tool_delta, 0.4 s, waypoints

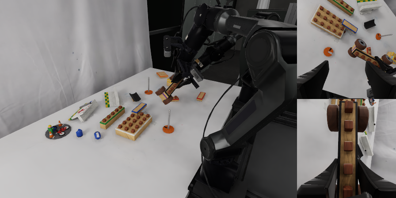R 136 351 825, -75 66 -5, -65 -72 26, 31. L 98 226 634, -30 87 40, 5 -40 91, 68. Camera 497, 0 47 88, 100 0 0

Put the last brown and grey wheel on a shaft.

R502485506510494541469 L500500500500500500501
